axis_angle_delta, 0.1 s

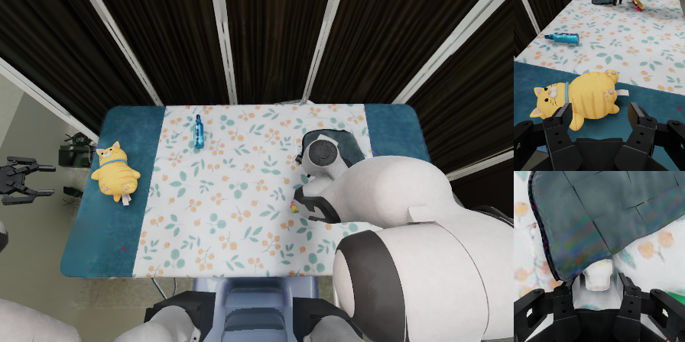R 557 -198 20, 25 -13 -96, -46 -89 0, 45. L 411 624 192, 24 -75 -62, -95 -30 -1, 65. Camera 217 -5 854, 36 2 -93, 5 -100 0

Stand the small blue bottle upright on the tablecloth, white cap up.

right position: 1.2 -0.6 -0.1; rotation: 0.09 0.78 -0.62 0.3; gripper: 4.5
left gripper: 6.5
